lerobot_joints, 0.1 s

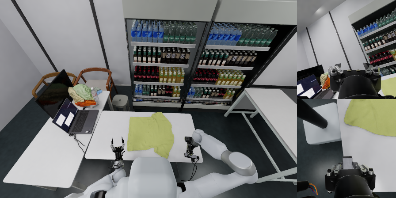R joints 85 29 -144 102 36 -20 -60, 335 -398 106, -17 4 -99, 98 -13 -17, 34. L joints 71 -37 15 -125 -7 1 -72, 433 239 246, 96 19 20, 25 -91 -33, 79. Camera -56 -5 1272, 68 -3 -73, -1 -100 3
{"right_j1.pos": 84.6, "right_j2.pos": 29.1, "right_j3.pos": -143.9, "right_j4.pos": 102.0, "right_j5.pos": 35.9, "right_j6.pos": -19.9, "right_j7.pos": -60.4, "right_grip.pos": 39, "left_j1.pos": 70.8, "left_j2.pos": -37.3, "left_j3.pos": 14.5, "left_j4.pos": -125.2, "left_j5.pos": -6.7, "left_j6.pos": 1.2, "left_j7.pos": -72.0, "left_grip.pos": 91}

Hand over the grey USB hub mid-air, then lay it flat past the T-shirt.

{"right_j1.pos": 81.2, "right_j2.pos": 31.5, "right_j3.pos": -143.6, "right_j4.pos": 97.2, "right_j5.pos": 29.1, "right_j6.pos": -12.0, "right_j7.pos": -58.0, "right_grip.pos": 0, "left_j1.pos": 70.8, "left_j2.pos": -37.3, "left_j3.pos": 14.5, "left_j4.pos": -125.2, "left_j5.pos": -6.7, "left_j6.pos": 1.2, "left_j7.pos": -72.0, "left_grip.pos": 91}
